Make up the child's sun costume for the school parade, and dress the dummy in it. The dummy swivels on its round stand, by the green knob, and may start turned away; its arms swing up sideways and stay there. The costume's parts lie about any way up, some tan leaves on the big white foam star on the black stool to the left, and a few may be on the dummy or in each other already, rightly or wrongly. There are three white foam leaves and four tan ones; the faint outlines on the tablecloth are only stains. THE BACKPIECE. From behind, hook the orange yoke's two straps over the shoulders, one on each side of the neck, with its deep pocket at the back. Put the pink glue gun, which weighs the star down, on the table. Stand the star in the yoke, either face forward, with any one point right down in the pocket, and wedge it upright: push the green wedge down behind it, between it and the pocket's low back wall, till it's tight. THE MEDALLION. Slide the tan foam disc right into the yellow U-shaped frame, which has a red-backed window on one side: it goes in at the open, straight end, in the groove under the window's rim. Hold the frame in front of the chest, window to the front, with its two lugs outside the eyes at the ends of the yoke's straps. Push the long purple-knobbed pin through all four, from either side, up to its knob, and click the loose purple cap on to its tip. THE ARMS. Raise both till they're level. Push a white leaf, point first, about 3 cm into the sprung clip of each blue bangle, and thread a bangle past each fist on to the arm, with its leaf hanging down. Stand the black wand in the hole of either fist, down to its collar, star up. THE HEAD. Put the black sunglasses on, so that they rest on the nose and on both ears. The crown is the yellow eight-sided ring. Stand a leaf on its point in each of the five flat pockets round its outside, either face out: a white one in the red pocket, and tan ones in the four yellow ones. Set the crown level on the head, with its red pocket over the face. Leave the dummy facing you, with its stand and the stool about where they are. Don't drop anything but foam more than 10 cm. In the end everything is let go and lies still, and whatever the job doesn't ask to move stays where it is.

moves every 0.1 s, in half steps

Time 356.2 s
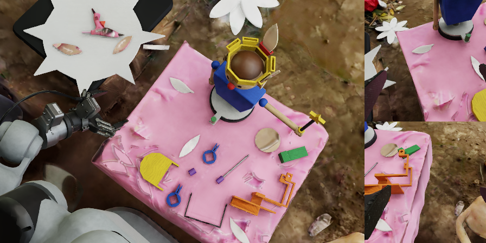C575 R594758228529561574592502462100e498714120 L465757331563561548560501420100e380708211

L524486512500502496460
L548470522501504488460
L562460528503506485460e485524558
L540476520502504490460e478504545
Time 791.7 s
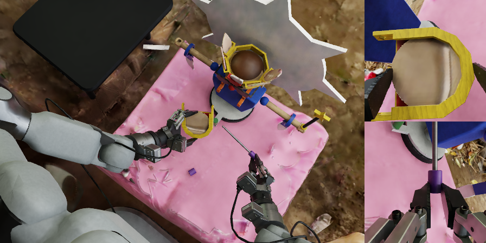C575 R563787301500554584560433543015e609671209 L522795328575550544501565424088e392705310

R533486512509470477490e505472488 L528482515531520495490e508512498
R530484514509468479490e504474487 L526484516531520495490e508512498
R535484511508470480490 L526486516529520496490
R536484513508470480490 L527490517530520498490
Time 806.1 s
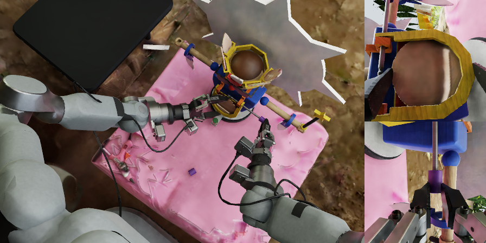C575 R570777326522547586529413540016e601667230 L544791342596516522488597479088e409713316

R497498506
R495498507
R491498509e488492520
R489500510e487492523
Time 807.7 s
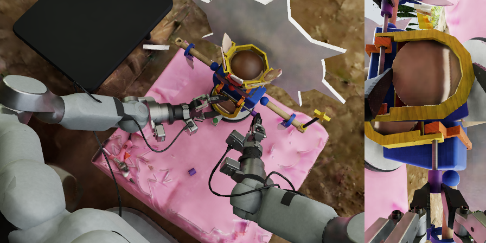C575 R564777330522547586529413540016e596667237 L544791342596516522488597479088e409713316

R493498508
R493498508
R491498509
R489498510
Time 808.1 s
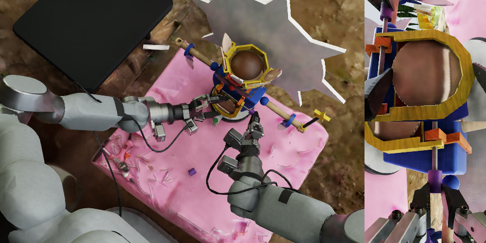C575 R562777331522547585529413540016e595668238 L544791342596516522488597479088e409713316

R493498508
R493498508
R491498509
R488498511
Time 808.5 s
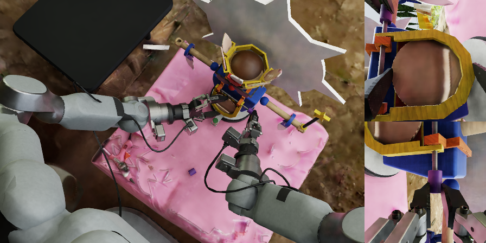C575 R562777332522547585529413540016e595668239 L544791343596517522488597479088e409713316

R489498508
R487498509
R500500500500500500490
R500500500
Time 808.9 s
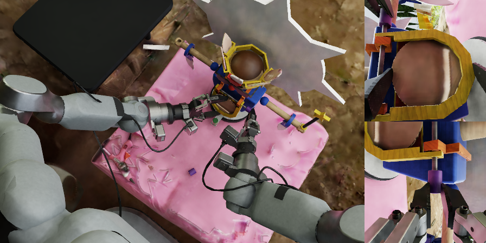C575 R560777333522547585529413540015e594669240 L544791343596516522488597479088e409713316

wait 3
R499500503
R494500505
R490500507
R490500507
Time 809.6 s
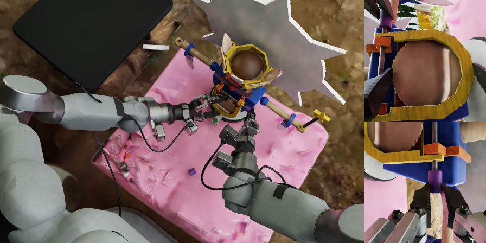C575 R560777334523547585529413540015e594669241 L544791343596516522488597479088e409713316

R490500507
R490500507
R489500508
R490500507
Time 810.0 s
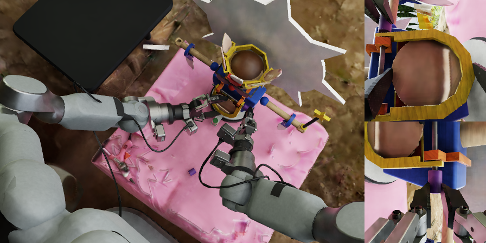C575 R558777335523547585529413540015e593669242 L544791343596516522488597479088e409713316

R494500505
R496500502
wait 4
L505500504509500495490
L507500510517500489490
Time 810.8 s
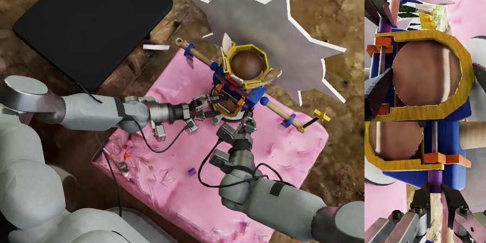C575 R558777335523547585529413540015e593670242 L545790343597513522490598483088e410714315

L508502511518500486490
L508504511518500486490
L506504512519500485490
L506504512519500485490
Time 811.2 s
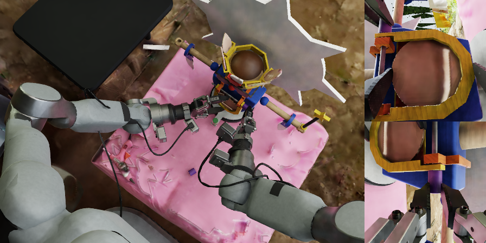C575 R558777335523547585529413540016e593670242 L546790345597500523501600496088e416720313

L504504507511500492514
L500504504504498498510
L499502503500500500508
hold
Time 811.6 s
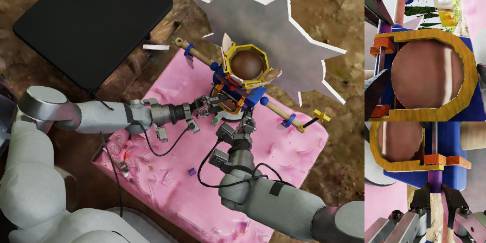C575 R557777335522547585529413540016e593670242 L547791345597497522503600499097e418722313

hold
hold
hold
L475500495
L454500490
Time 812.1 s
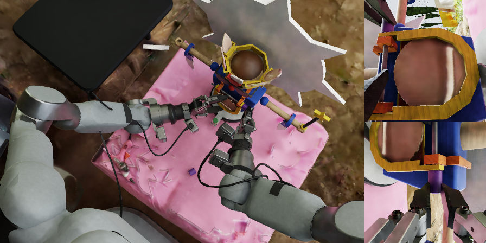C575 R557777335522547585529413540016e593670242 L545790345597496522504600499097e417721312

L437506474495496503460
L436508459488494502460
L451506453485494501460e450494477
L463502447479492499470e452496473
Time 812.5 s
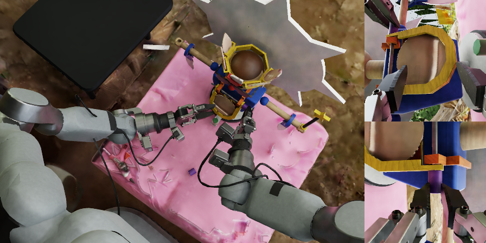C575 R557777335523547585529413540016e593670242 L534792339596500527503600491053e407719310

L467500441472486499482
L477500447477490499491
L478502444476492501500
L469502444473488500500
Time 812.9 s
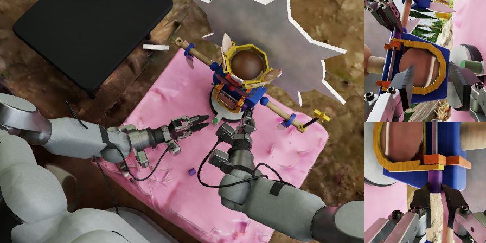C575 R557777335522547585529413540016e593670242 L528792329594504535505597475040e400718306

L472502447478490500500
L475502443475490500500
L469502441470486500500
L476502449478492500500e471498475
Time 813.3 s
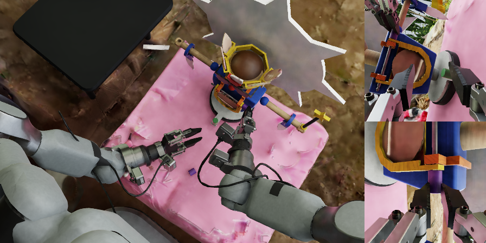C575 R557777335522547585529413540016e593670242 L523793318591511541508590458040e394717302

L478500453475490500500e470496473
L472500456469484501500
L473502440464484501500
L476500445463486499500
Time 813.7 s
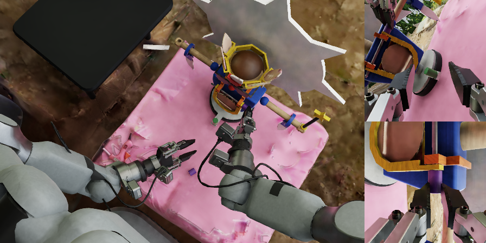C575 R557777335522547585529413540016e593670242 L518793309586521547513579440040e390716297

L480500457463484499500
L482500462463484499500
L490498467463484499500
L492498475463486499500
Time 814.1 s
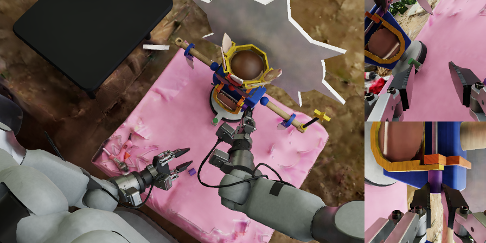C575 R557777335522547585529413540016e593670242 L515794302580533550522561424040e386715294

L495496482465486498500
L497496486465484498500e483494484
L500496487463484499500e485496483
L499496489463484499500
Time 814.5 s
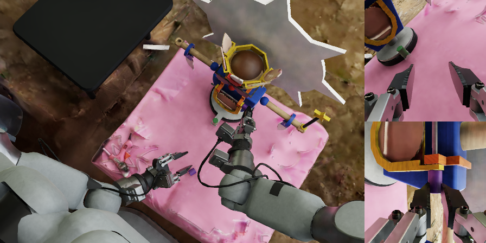C575 R557777335522547585529413540016e593670242 L514795300575546548532539414040e384714292

L499504485465484498500
L496514479465484498500
L492532468467484497500
L491540466471486497500
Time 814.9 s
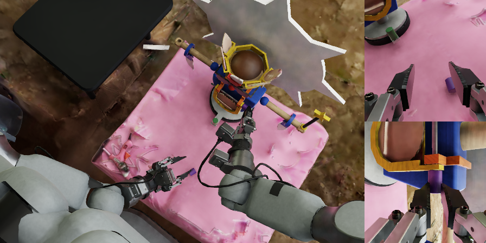C575 R557777335522547585529413540016e593670242 L513798297571554545542520411040e383715290

L491540471478490500500
L492534480485492501500
L494528480488492502500e499514476
L493528481489494501500e497512477
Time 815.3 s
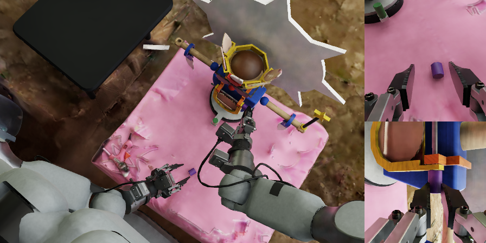C575 R557777335522547585529413540016e593670242 L512805291567561543548507413040e384718286

L493520486491496500500
L493518490494496501500
L497514490494496501500
L497514490494498501500
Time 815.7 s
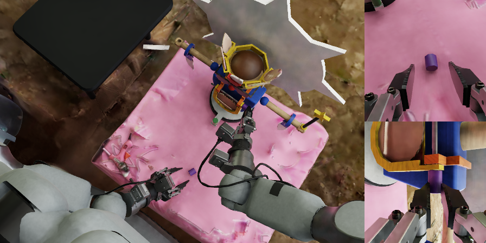C575 R557777335522547585529413540016e593670242 L511809289566563541551503414040e384720284

L495512494496498500500
L496512493496498500500
L495514491494498501500
L497508495
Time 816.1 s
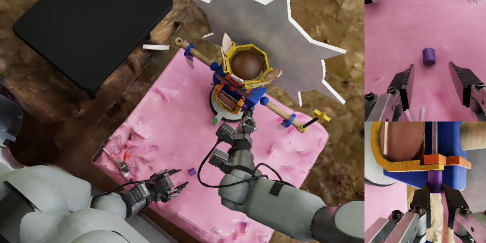C575 R557777335522547585529413540016e593670242 L510811288565564540552501415040e384720283

L499504498
hold
hold
L512514510
L523526522500498500500
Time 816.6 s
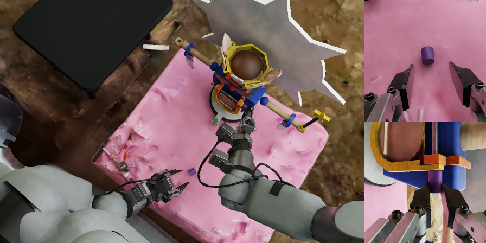C575 R557777335522547585529413540016e593670242 L512813289565565540552500415040e385721283

L528530528
L525528523
L514516513500500500460
L504506507500500500460
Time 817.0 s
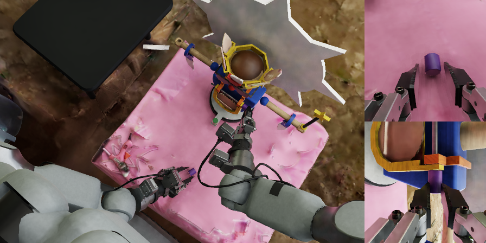C575 R557777335522547585529413540016e593670242 L516817292565564541553500415024e389725283

L501502502500500500471
L501500502500500500483
L500500500500500500483
L500500500500500500483
L500484504
L503466510
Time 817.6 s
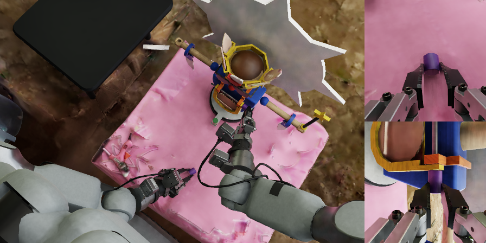C575 R557777335522547585529413540016e593670242 L516815292565565540553500415018e388725283

L503452514
L503450514
L503468510e487490498
L501486506e494498492
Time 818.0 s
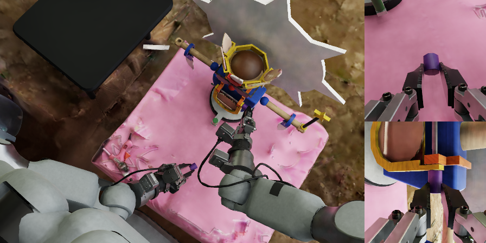C575 R557777335522547585529413540016e593670242 L516808295565564541553501415018e386722284

hold
hold
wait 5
L501490524513508500490
L501480549527518500490
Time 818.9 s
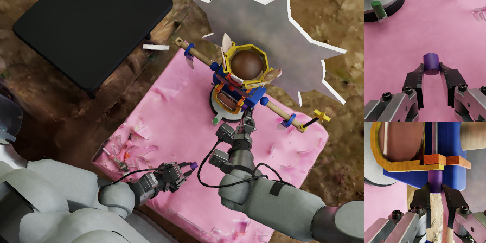C575 R557777335522547585529413540016e593670242 L517806297567561542549505413018e386721285

L497480567533520499490
L497482567533520499490
L497482563532520501490
L498482564532520501490
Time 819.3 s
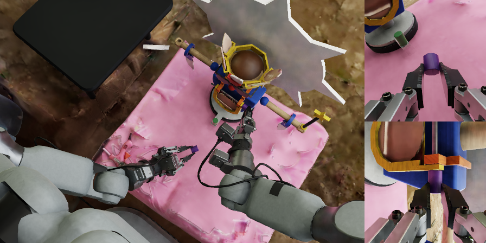C575 R557777335522547585529413540016e593670242 L518801310574550544536526410018e385715291

L497480563533520499490e495480516
L495482564533518499490e494482514
L495484564531518499490
L498482562534518500490
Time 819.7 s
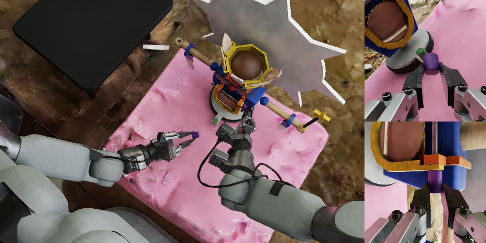C575 R557777335522547585529413540016e593670242 L518796321582538543524546414018e384712295

L498482562534518500490
L498484557531520499490
L496486556531520499490
L495486555534518500490
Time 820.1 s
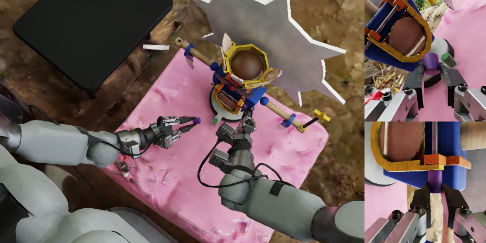C575 R557777335522547585529413540016e593670242 L519791331588527538513565425018e385709299

L496486552534518500490
L496484554533520499490
L498484557531520499490
L497484560531518499490
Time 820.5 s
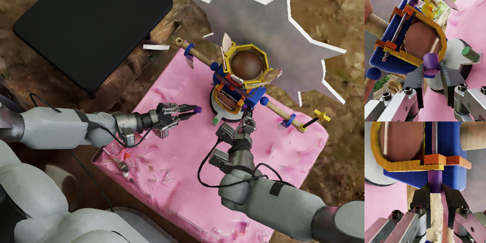C575 R557777335522547585529413540016e593670242 L520788339594518529503580440018e387709302

L501480558533518499490e514506509
L503478557533518499490e515510508
L510474558532516497490
L512472557534516496490
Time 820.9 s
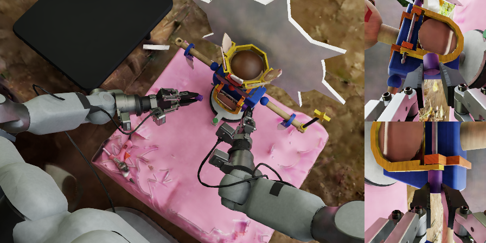C575 R557777335522547585529413540016e593670242 L520784347597513520497591458018e390710304

L517472554534518496490
L517472554532518497490
L518468556532518497490
L518468556532518497490
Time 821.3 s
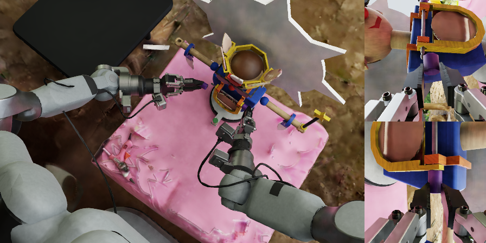C575 R557777335522547585529413540016e593670242 L525777356600506506495599484018e397712309

L511480539520508499490
L504494521
hold
hold
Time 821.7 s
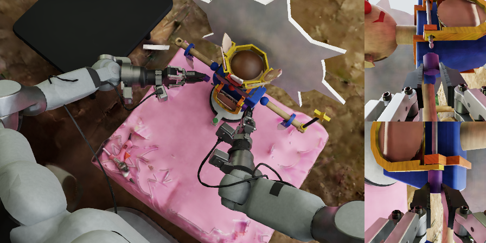C575 R557777335522547585529413540016e593670242 L526776360600506504495599490018e400712311

hold
L502502495
L504502491
L505500488
L503500492
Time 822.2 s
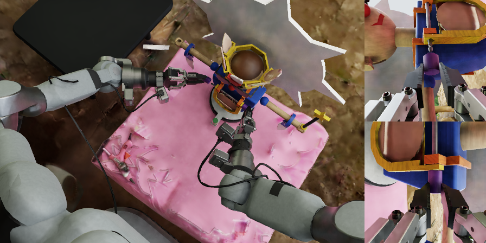C575 R557777335522547585529413540016e593670242 L526776359600506505495599490018e400712311

Le499492507
Le499492507
hold
L499496503
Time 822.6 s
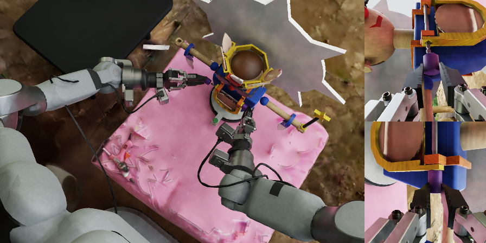C575 R557777335522547585529413540016e593670242 L526776358600506504494599489018e400712311

L499496503
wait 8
L503500496
L506500495501500502490
L510500493
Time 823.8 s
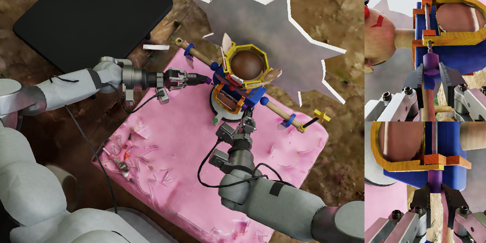C575 R557777335522547585529413540016e593670242 L527776358600506505494599490018e400711311

L511500490
L512502489
L513502486e506492511
L515502485500502500490e506492511
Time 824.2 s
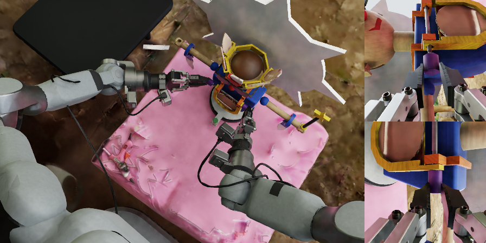C575 R557777335522547585529413540016e593670242 L528776357600506505494599490018e400711312

L515500485
L511500490
R498500501 L512500489
L514500488
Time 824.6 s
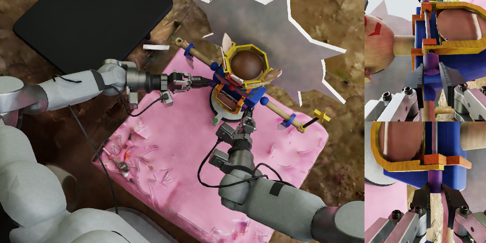C575 R557777335523547585529413540016e593670242 L530776356600507504494599491018e401710313

R497500504 L516500487
L512500489
L507502492
L505502493
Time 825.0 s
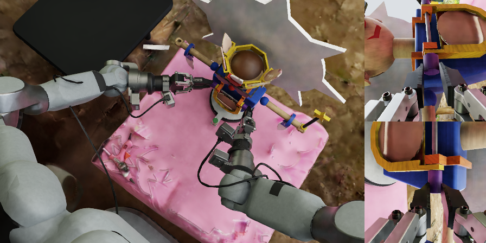C575 R557777335523547585529413540016e592670242 L531776355600507504494599491018e401710313

L506500495e503494505
L505500493e503494505
L505500493
L505500493
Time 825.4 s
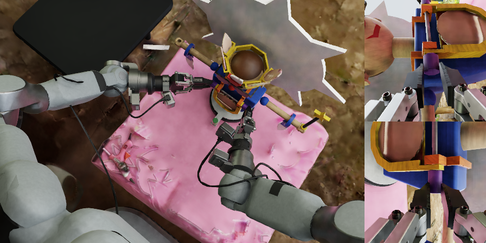C575 R557777335523547585529413540016e592670242 L531776355600507504494599491018e401710313

L505500493
R500500500 L502500495
R502500499 L500500496
R500500500500500500514 L500500496498502501514
R500500500500500500514 L501500497498502501514
R502500499500500500512 L501500497500500500512
R504500498
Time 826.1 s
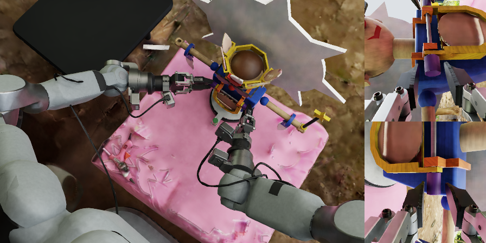C575 R557777336522547585529413540028e592670242 L531776355600507504494599490030e401710313

R504500498
R504500498
R505502497
R504502498
R504500498
R501492484 L484500499
R496486471 L468498499
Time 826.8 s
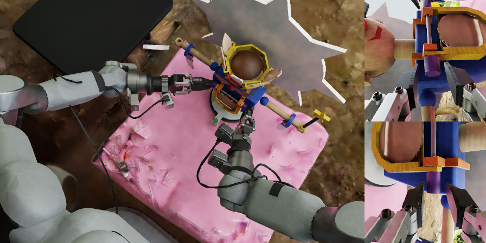C575 R556776334522547586529413540028e593669241 L529776354600507504494599490030e400709313

R492476450 L444496497
R487472437 L432494495
R490482451 L450498495
R491488448498500501531 L451498487499502503529
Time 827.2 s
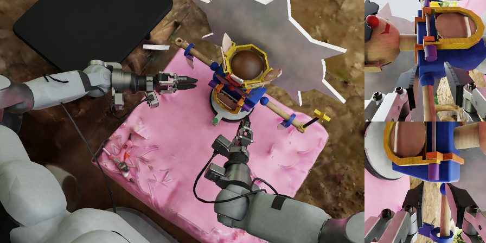C575 R554771325522547586529413540032e596667238 L518774354600507504494599491034e394704312

R496484437500500500531e507478492 L442490476498502501529
R494490437498500501522e500476500 L441494481498500501521
R492492437499498498506 L444494475500500500507
R492490437 L444492475
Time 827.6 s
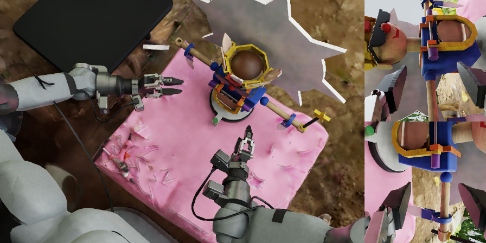C575 R553768315522546586529413539059e597664236 L509772351600506504494599491059e388698311

R495496435 L443494478
R497500459e497488504 L468498485
R499500467e494486510 L475498486
R498494470 L475496486
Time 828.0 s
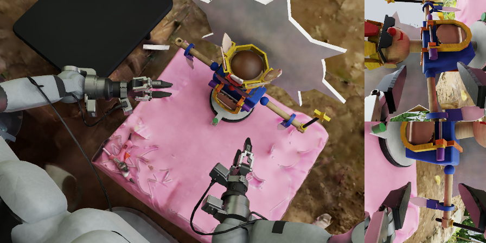C575 R552767305522546586529413540059e598663235 L500771348600507504494599491060e384693309

R499496467 L471498488
R500498473 L477498490
R500498478 L482498491
R501500479e497494504 L485500492
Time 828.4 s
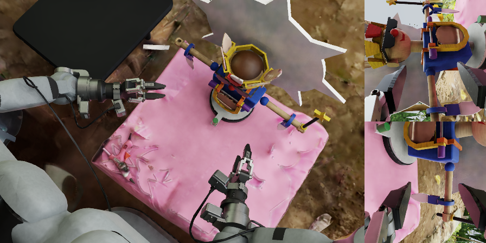C575 R552766300522546586529413540059e598663234 L495770346600507504494599491060e382690309

R500502482e497494506 L487500493
R500500487 L488500495
R501498488 L488498495
R502498486 L488498495
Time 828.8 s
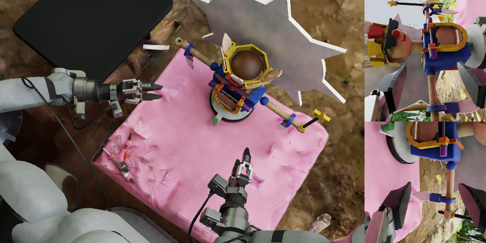C575 R551766298522546586529413540059e598663235 L493770345600507504494599491060e382689308

R503498489 L491500496
R503500494 L495502496
R503500496
R504500498
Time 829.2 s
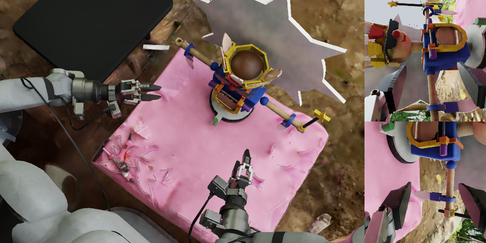C575 R551766297522547586529413540059e598663235 L492770345600507504494599491060e381689308

R504502498
R504502498
R504500498
R504500498
